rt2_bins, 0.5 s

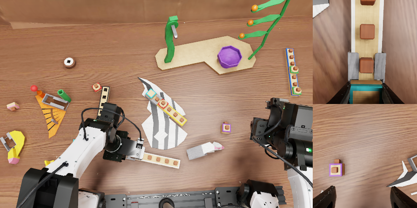R 212 -295 175, 48 -9 -87, -18 -98 0, 57. L 177 154 36, -12 -24 -96, -97 26 5, 31. Camera 44 46 888, 34 -2 -94, -6 -100 0

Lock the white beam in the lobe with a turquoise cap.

0 128 128 128 128 128 128 100 120 129 127 116 121 127 255
